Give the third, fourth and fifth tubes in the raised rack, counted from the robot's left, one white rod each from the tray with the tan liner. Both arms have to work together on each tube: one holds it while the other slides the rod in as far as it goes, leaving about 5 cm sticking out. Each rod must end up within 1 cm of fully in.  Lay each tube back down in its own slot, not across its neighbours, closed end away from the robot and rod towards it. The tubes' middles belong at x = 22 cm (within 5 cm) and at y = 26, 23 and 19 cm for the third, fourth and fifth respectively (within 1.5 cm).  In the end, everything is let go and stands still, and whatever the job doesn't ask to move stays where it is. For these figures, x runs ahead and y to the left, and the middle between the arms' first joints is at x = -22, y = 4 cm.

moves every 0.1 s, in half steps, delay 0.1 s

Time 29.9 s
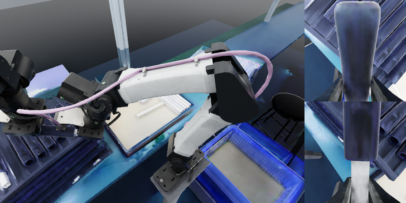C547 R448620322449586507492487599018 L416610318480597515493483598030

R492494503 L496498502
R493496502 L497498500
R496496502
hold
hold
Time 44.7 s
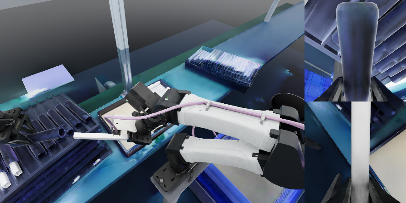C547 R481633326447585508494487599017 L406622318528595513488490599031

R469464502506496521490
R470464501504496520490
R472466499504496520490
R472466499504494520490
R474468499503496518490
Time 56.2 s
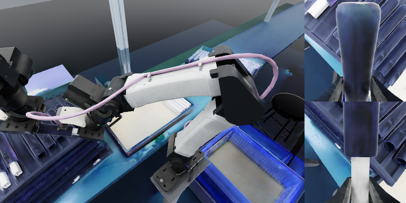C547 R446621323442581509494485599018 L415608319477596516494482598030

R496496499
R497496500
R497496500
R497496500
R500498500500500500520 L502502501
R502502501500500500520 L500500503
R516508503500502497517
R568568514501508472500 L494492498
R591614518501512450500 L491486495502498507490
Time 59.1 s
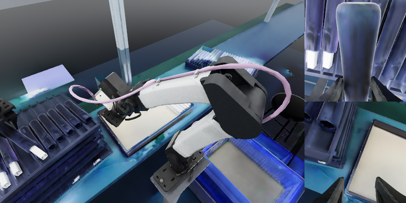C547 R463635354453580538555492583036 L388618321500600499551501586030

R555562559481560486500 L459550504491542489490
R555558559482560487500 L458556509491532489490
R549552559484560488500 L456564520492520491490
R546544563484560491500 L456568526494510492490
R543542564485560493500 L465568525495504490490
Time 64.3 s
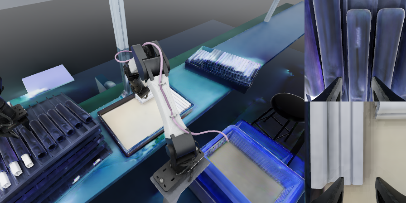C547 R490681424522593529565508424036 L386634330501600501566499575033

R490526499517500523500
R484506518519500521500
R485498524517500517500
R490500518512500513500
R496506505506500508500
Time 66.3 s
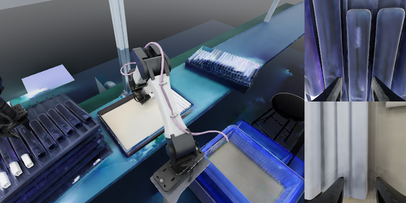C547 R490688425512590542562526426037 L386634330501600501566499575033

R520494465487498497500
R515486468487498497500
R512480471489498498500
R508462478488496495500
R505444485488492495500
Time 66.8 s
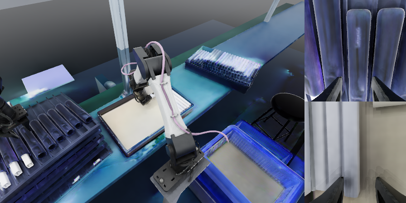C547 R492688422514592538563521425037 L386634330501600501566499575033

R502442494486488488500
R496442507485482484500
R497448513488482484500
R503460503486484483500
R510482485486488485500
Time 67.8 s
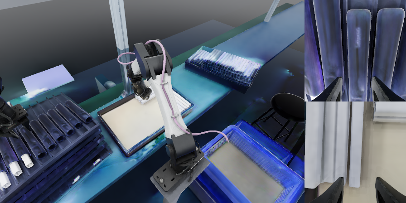C547 R493679424520593530569508428037 L386634330501600501566498575033

R502496491497496497500
R501496493
R498496496
R500496497
R497494500
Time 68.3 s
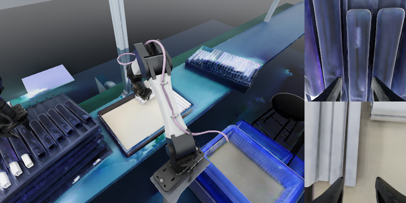C547 R493680422521594528571505430037 L386634330501600501566498575033

R499492502
R499492504
R498490506
R498490506
R498490506
R498492506
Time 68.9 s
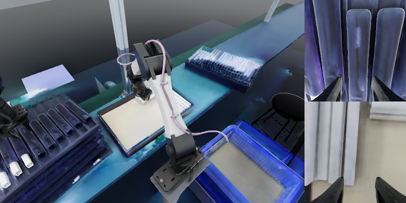C547 R493679422521594528571505430037 L386634330501600501566498575033

R499496504
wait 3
R496512502498504499500
R495520503497506497500
R492528503496508499500
R494536498494508498500
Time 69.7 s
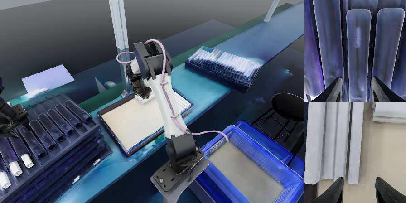C547 R491677425521593531570508429037 L386634330501600501566498575033

R502550486490508496500
R504556480487508494500
R503554484488508495500
R501552487490510496500
R502548486490508496500
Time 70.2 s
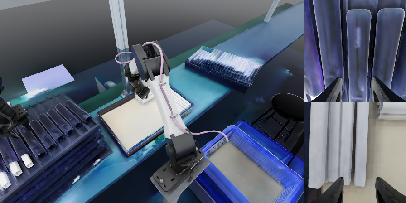C547 R490680425522593529568506427037 L386634330501600501566498575033

R505542485490506496500
R507538482491506495500
R507536482493504496500
R506536484493504496500
R506536484493502496500
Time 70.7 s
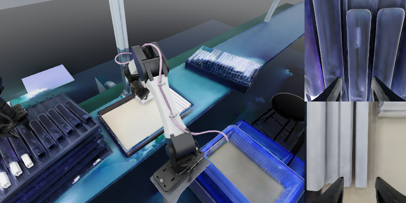C547 R490682425523593527566505425037 L386634330501600501566498575033

R506530487493502496500
R505518491
hold
R499496504
R500496503
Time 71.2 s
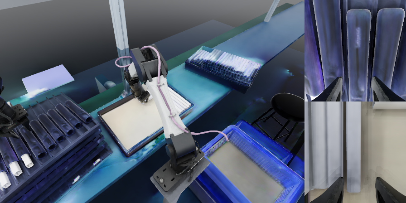C547 R491686423525594524566502425037 L386634330501600501566498575033

R500498500
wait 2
R500506497 L504518501495500496500
R500512494497498500500 L507538501491500495500
R501522493 L506548500488500492500
R501532493494498498500 L506560500487500491500
R500540494494498498500 L506564500485500490500
R498540496 L505560497487500491500
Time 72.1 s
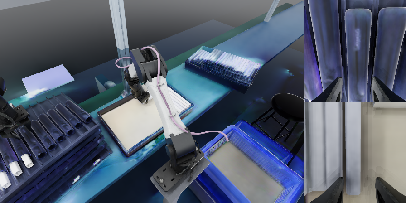C547 R491689423525594523566500425037 L386638330503600498566500575033

R498526499 L506550500488500492500
R497514500 L504546501490500494500
R497510503 L504546501490500494500
R497510503 L506548500490500494500
R497510503499500502464 L507546498490500494500
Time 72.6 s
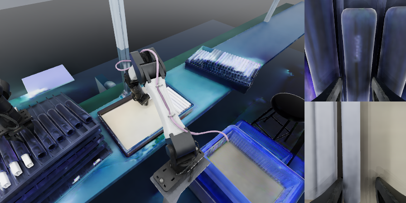C547 R491691422526594522566499425037 L386642330505600495566501575033

R497508503499500502464 L506542500490500494500
R498508499499500502483 L506538500491500495500
R500506497499500502484 L504534498491500495500
R500504497499500502484 L505534497491500495467
R500504497 L505534497491500495467
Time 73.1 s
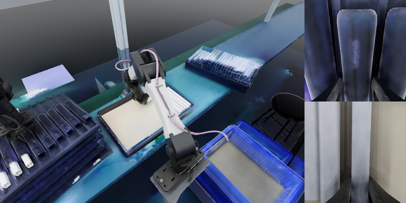C547 R491691423526594522566499425017 L386643330505600494566501575030

R500474497503500503490 L505534494491500495470
R500444497507500504490 L505534494491500495470
R500434497509500505490 L505534494493500496470
R497404500512498508490 L504534495493500496490
R492380512518496510490 L504532495493500496490
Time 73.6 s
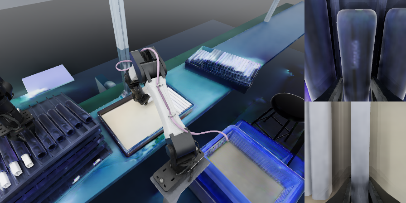C547 R492689420526594522566500425017 L386643330506600494566501575030

R494366510521494510490 L504532495493500496490
R492392512518494507490 L505532494494500498490
R495406490515478505490 L504506495
R501416469513464501490 L504478495498500499490
R505420446511450499490 L507454492500496497490
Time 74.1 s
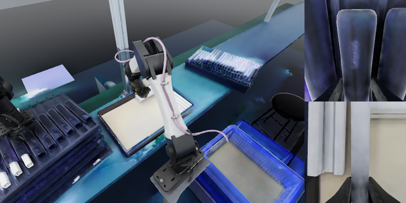C547 R493674416522593529570505429017 L386643330506600493566502575030

R497416455516444500490 L508428491501492498490
R489416467520440501490 L515422486504482495490
R488424468520440501490 L521424479505472494490
R489428464519438503490 L529432472504466490490
R489430461517438502490 L531430471505460491490
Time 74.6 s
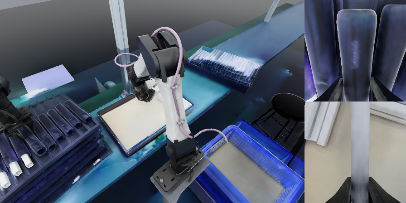C547 R496664402514592537589504455017 L388637330509599493560500580030

R489430461517438502490 L533432471508458491490
R489432461517438502490 L532440469506456490490
R487434457517436502490 L529446470506456490490
R488436455517436502490 L525448474509454489490
R488436453517436502490 L522450474509454489490
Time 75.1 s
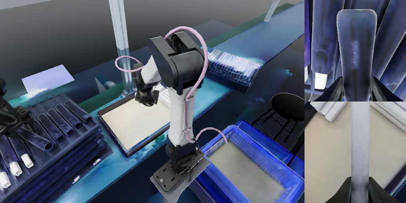C547 R498655390502590543599504488017 L394633325517598495540498592030

R489438451517436502490 L521448479512454492490
R492440448516436500490 L520448483512454492490
R495444445514436499490 L520450483512454492490
R497448439513436498490 L520452483512454492490
R500454433510438498490 L519454482511454494490
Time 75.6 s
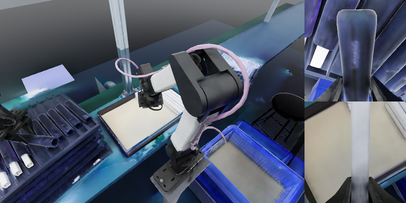C547 R498646379487587548597502524017 L399629321523597501515495599030

R501456429508438497490 L520454483511456494490
R501458426507436495490 L520454486511458494490
R499462425507436495490 L529458491512466495490
R497468421505436497490 L536462495511474496490
R493474417505436497490 L528466498510482498490
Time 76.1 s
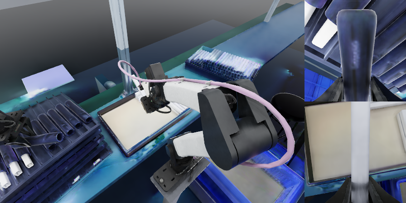C547 R500637367474585547584495554018 L403627318526596507494494600030

R488478416504434498490 L517470502510488501490
R483482416504434501490 L509472502510492501490
R478484415504436501490 L507474498507494501490
R473488415505436504490 L505470497509496502490
R468490414506436505490 L505470497509496502490
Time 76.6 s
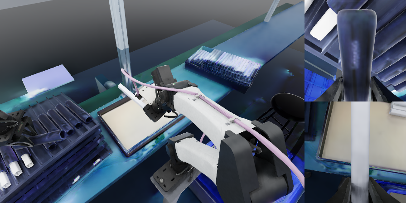C547 R500633354463584539561490579018 L405626319526596509490493599030

R462494416505434507490 L505474497507498501490
R457496415506434508490 L504484498
R455496418505436510490 L501496498
R455496418506438511490 L501504498
R453496420506440511490 L500504497
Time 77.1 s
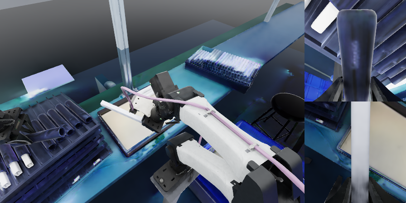C547 R494632340450583526528487595018 L405622319525596513489489599030

R455496421508440512490 L501504498
R466494444504458511490 L500504497
R464490459504468511490 L501504498
R461488466502476513490 L500504497
R455486466502476513490 L501504498
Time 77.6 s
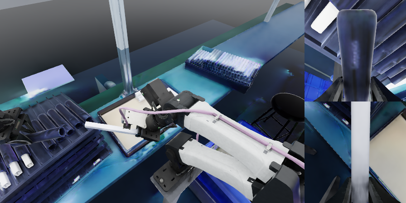C547 R488632329444582512499485599018 L405622319525596514489489599030

R463484481502486513490
R464482495502496513490
R465480501502500513490
R463476503504500514490
R464472505504502514490
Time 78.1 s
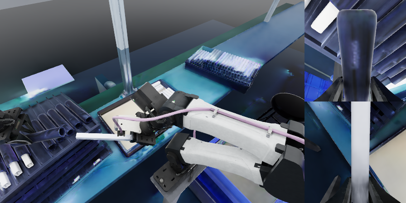C547 R484633325445583507492486599018 L405622318525596513489489599030

R462468507504502517490
R461466506504502517490
R461464506504502520490
R466464505504502520490
R471464506504502520490
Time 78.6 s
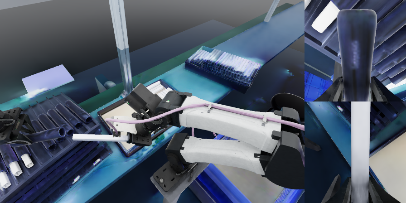C547 R481633325445583508493486599018 L405622318525596513489489599030

R475466505504500517490
R476466503504498517490
R476468503504498517490
R478468504503498518490
R479472503502498515490
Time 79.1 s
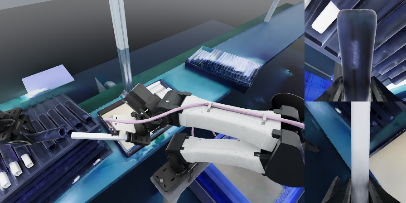C547 R480632326444582510494484599018 L405623318526596513489490599030

R484478500502498513490
R490488496499498507490
R497496497
hold
hold
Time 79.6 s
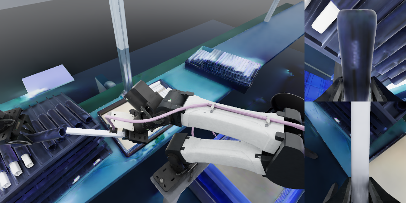C547 R478629326439579509494483598018 L405623318526596513489490599030

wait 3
L503502500
L507504501498502499490
L511506502
L515506505498506499490
L519504506500506500490
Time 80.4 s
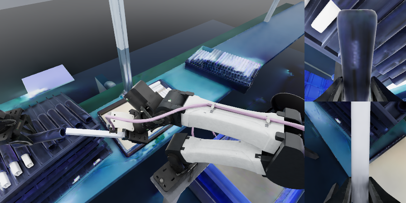C547 R478629326439579509494484598018 L407623318526596512490491599030

L522504508500508500490
L516494506
L509486505505504504490
L500474500509500505490
L496464499510498506490
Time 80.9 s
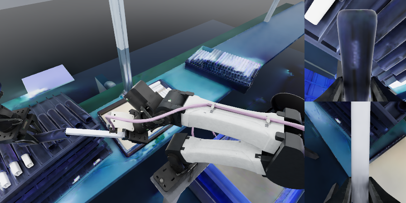C547 R478629326439579509494484598018 L410624319527596510493491599030

L491452495515496507490
L490440494519496511490
L491442492515496516490
L488452492510494519490
R504506501 L491458492506492524490
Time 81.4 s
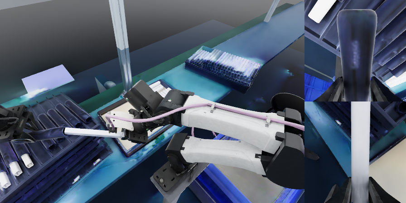C547 R477628325437578508493484598018 L409618319522596515493486599030

R507508501 L494458492505492528490
R507506501 L497454495505492531490
R504506501 L498450496505492534490
R504506501 L503452497507492532490
R504506501 L504452498507492532490
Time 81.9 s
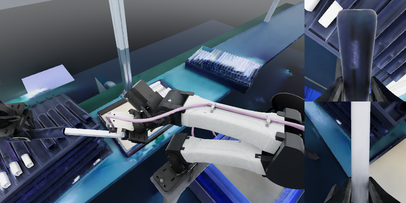C547 R477628325438578508493484598018 L409615318506599513492487599030

R503504500 L506456500508492531490
R503504500 L507462501509492529490
L510470504509494526490
L510476504510494525490
L510478504510496522490
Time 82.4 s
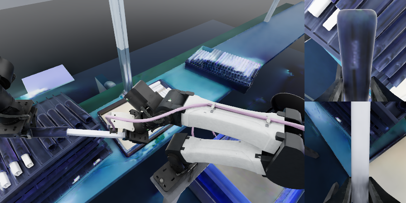C547 R478629325440579509493484598018 L411612318490599512493487599030

R496500499 L510478504510496519490
R492496501 L505476504509496514490
R492494501 L505478504509498511490
R493494502 L503480503509498508490
R492494501 L499480502509498508490
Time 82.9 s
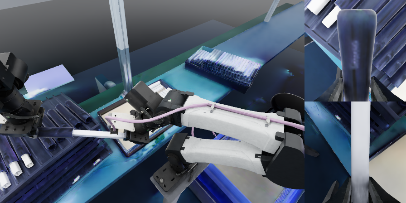C547 R479630325441580509494484598018 L414613318485598512493487599030

R492492501 L499480502510498506490
R492492501 L496480502510498506490
R493492502 L496478502509500505490
R493492502 L496480502509500505490
R493492499 L497480503509500505490
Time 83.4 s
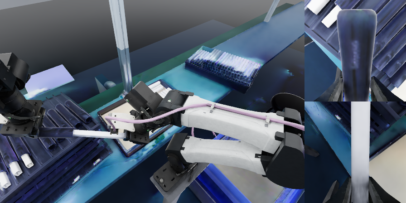C547 R479630326441580509494484598018 L414612318484598513493486599030

R493494499 L497482503509500505490
R496496499 L499486502506500502490
L500494503
hold
R504502498
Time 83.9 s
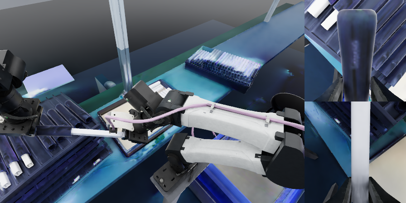C547 R477629326439578509494484598017 L413610318482597516493482598030

hold
R504502498
R504502498
hold
R503502497
R503502497
R487492502500502503490 L504502501
R474482509502506507490 L506506502498502496490
R454474507503506508490 L507506501
R436466510505506512490 L511506502500502497490
R418460509507506514490 L514506502
R408454508507504514490 L517504502498502496490
R401450504507504514490 L518504500498500496490
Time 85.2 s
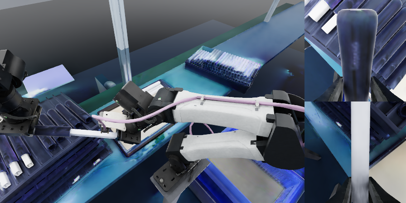C547 R469627324440580508495486599018 L412610318479597516494483598030

R401452504507502514490 L516502500498500499490
R428462506508504512490 L508502499
R442470505508504509490 L501500498500496503490
R448472505508502507490 L497498497499496504490
R444472504506502505490 L497496497499496504490
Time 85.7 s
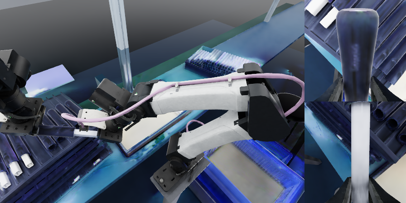C547 R457624323440579508495486599018 L415610319480597516494483598030

R456476504506502505490 L497496497
R465482504506502505490 L494496498499498507490
R470484503507502504490 L493496496499498507490
R469484505507500504490 L493494496499498507490
R470486503506500502490 L490494496499496507490
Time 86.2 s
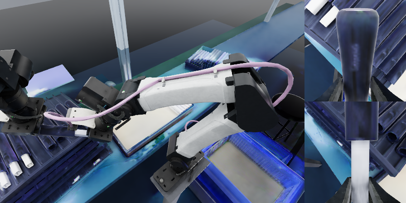C547 R451622322440579508495486599018 L415610319479597516494483598030

R475486505506500502490 L491494498499498507490
R475488502506500502490 L493494499499498507490
R475490502507500501490 L497494500
R475490502 L499494502
R479490503 L505494504
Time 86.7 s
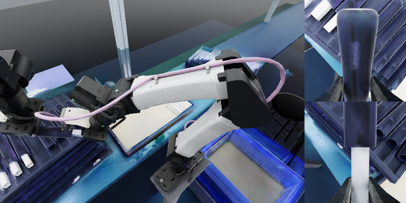C547 R448621322440580508494486599018 L413609318474596514493484598030

R485492505 L509496505
R488494505 L512498505
R488496505 L512500505
R490498505 L512502505
R489496504 L510502504
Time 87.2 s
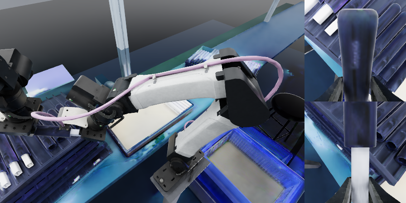C547 R447620322440579508494485599018 L412609318473595514493484598030

R490498505 L510502504
R493498505 L505500504
hold
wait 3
R502500501500500500524
R502502501500500500524 L502500501
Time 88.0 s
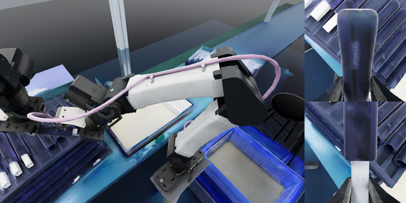C547 R446620322439579510495484599020 L414608319475596515494483598030

R511504502500500500520
R526510501 L491500498496498507490
R553516503 L470502495493512505490
R575520505 L449502495489526501490
R577522509498500493500 L448508499487534499490
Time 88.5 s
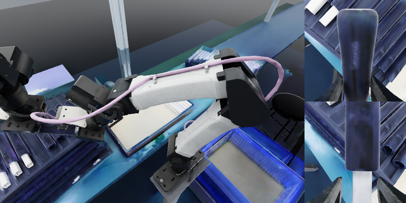C547 R448619323437576511496482598040 L415607319481597517497482598030

R570524508498498490500 L455516500484534497490
R563530504496496489500 L473524500483536496490
R562534501496494486500 L479526503484536494490
R574534509495494488500 L469530502481540491490
R581534517495494488500 L459532504481546489490
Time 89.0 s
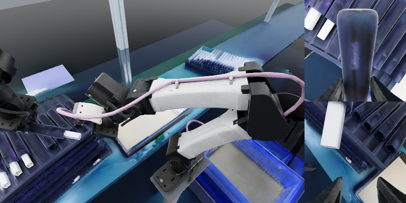C547 R457619327436575513498481598040 L408610321489598513514488598030

R589538522495494488500 L454536505478550486490
R589538516493490486500 L455540500475554483490
R581538507492488488500 L455540500475556483490
R575538499492486488500 L455540500476558485490
R553536482491484489500 L452540503480558493490
